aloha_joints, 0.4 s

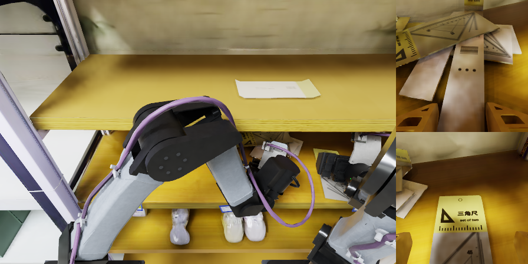R joints -45 73 8 36 -29 -15, 263 -375 63, 89 -18 -43, -21 -98 -1, 84. L joints -67 130 60 41 -41 -19, 294 -194 12, 86 -36 -36, -39 -92 -2, 36. Camera -155 6 526, 76 1 -65, 0 -100 -1
[-1.178, 2.268, 1.052, 0.715, -0.722, -0.329, 0.39, -0.778, 1.267, 0.134, 0.620, -0.509, -0.257, 0.91]

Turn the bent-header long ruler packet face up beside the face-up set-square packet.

[-1.270, 2.178, 0.958, 0.676, -0.816, -0.403, 0.27, -0.778, 1.267, 0.134, 0.620, -0.509, -0.257, 0.91]
